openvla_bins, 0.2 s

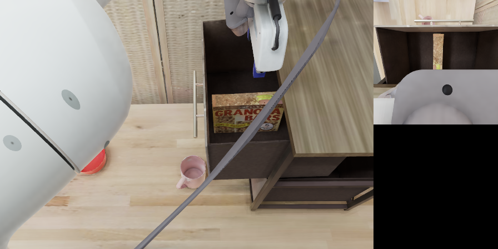R 125 -131 498, 11 51 85, 1 -86 52, 79. Camera 889, -4 -51 -86

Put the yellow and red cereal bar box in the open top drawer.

128 128 128 128 128 128 255
